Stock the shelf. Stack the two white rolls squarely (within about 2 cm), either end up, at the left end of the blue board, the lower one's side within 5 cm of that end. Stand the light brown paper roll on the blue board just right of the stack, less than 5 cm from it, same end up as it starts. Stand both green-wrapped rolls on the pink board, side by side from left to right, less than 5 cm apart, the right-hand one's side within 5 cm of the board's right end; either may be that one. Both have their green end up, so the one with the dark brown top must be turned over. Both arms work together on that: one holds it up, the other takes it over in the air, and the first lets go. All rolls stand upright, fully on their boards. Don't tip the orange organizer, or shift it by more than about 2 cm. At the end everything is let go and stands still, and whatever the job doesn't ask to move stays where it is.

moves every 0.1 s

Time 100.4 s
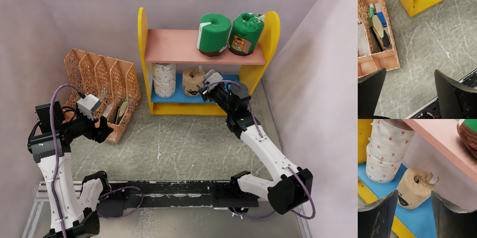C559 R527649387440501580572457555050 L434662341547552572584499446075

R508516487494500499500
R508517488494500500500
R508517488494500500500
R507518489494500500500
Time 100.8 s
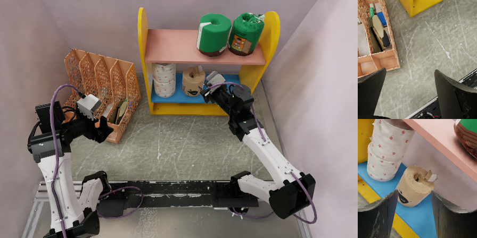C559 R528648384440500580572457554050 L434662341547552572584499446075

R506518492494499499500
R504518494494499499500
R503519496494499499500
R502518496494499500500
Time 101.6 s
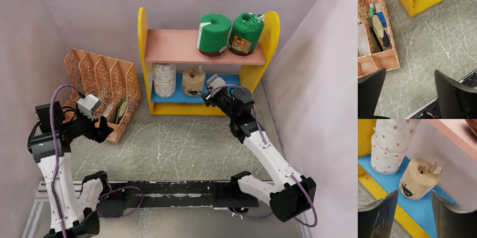C559 R529653382439505579571459557050 L434662341547552572584499446075

hold
hold
R500498501
R500498501
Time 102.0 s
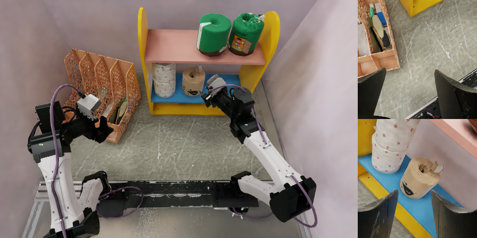C559 R530653382439506579571460557050 L434662341547552572584499446075

R500497501
R500498501
R500498501
R500498501
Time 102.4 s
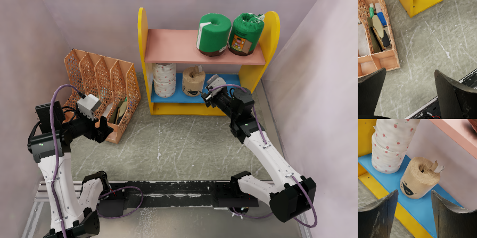C559 R530653382440506579571460557050 L434662341547552572584499446075

R500498500
R499498500
R500498500
R500498500
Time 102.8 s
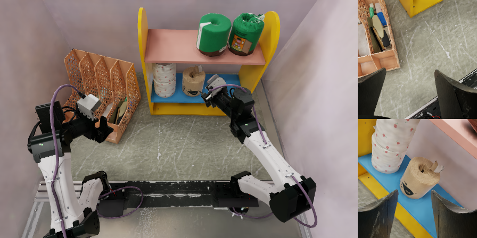C559 R530653382440506579571460557050 L434662341547552572584499446075

R500498500
R499498500
R500498500
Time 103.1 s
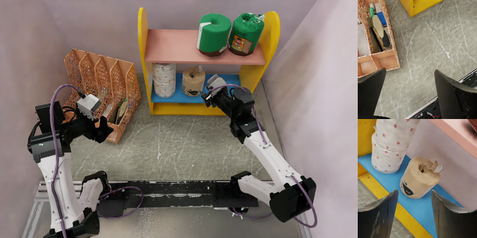C559 R530653382440506579571460557050 L434662341547552572584499446075

R500498500
R500498500
R500498500
R500498500
R500498500
R500498500
R500498500
done
